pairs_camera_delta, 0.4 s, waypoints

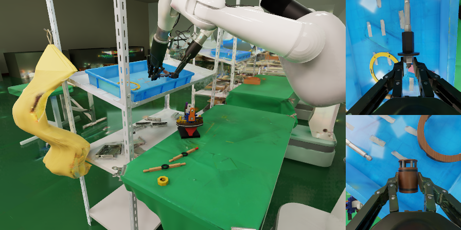R 11 -247 1288, -59 75 29, -1 -37 93, 39. L -113 -202 1094, -26 59 76, 67 68 -30, 20. Camera 551, 0 -94 -35

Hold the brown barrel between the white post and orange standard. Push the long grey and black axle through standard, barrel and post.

R: position x=+1 y=-13 z=-23 rotation rx=+0.4 ry=-5.5 rz=-3.4 grip=-14 | L: position x=+33 y=-1 z=-40 rotation rx=+1.2 ry=-2.9 rz=-7.4 grip=-13
